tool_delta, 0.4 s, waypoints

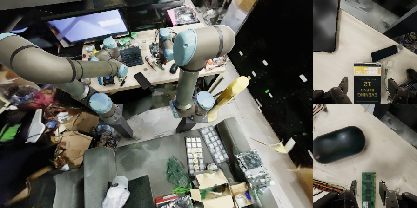R 59 947 758, 0 100 0, -67 0 -75, 42. L -274 940 668, 1 100 0, -75 0 -66, 72. Camera 991, 1 92 40, 100 -1 0

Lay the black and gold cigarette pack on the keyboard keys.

R500504530500500500499 L501498534500500500500
